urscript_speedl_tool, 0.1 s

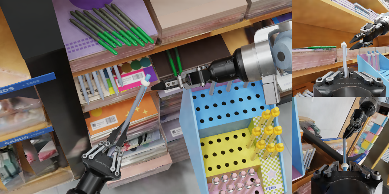R 25 897 483, -91 40 -5, -31 -78 -54, 27. L -44 960 423, 48 -11 87, 88 8 -47, 9. Camera 1162, 0 89 46, 100 0 0

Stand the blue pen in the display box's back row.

speedl(in_tool([0.000, 0.000, 0.000, 0.00, 0.00, 0.00]), a=5) # right
rq_move(187) # right
speedl(in_tool([0.000, 0.000, 0.000, 0.00, 0.00, 0.00]), a=5) # left
rq_move(255) # left
